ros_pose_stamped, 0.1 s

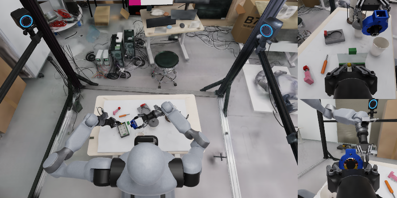R 411 106 195, -34 90 -28, 93 36 1, 76. L 454 224 113, 23 -61 -76, -93 -36 0, 13. Camera -157 -11 1459, 54 0 -84, -1 -100 0
right_pose: {position: {x: 0.4110, y: 0.1063, z: 0.1948}, orientation: {x: -0.453, y: -0.660, z: -0.342, w: 0.492}}
right_gripper: {position: 0.0760}
left_pose: {position: {x: 0.4543, y: 0.2235, z: 0.1131}, orientation: {x: 0.775, y: -0.529, z: 0.285, w: 0.196}}
left_gripper: {position: 0.0132}

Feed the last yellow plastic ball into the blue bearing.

right_pose: {position: {x: 0.4110, y: 0.1063, z: 0.1947}, orientation: {x: -0.453, y: -0.660, z: -0.342, w: 0.492}}
right_gripper: {position: 0.0353}
left_pose: {position: {x: 0.4384, y: 0.1972, z: 0.1699}, orientation: {x: 0.759, y: -0.525, z: 0.319, w: 0.218}}
left_gripper: {position: 0.0000}
